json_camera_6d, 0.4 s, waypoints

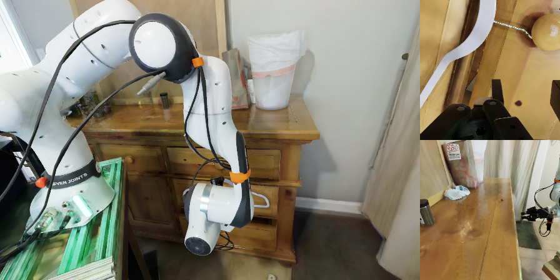R 54 184 840, 25 -26 93, -30 -94 -18, 43. Camera 348, -11 -89 -45
{"arm": {"position": [0.054, 0.184, 0.840], "rotation": [-0.920, 0.234, 0.315, -0.301, -0.936, -0.184], "gripper": 0.043}}

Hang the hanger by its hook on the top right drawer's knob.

{"arm": {"position": [0.056, 0.187, 0.841], "rotation": [-0.919, 0.232, 0.320, -0.302, -0.934, -0.190], "gripper": 0.043}}
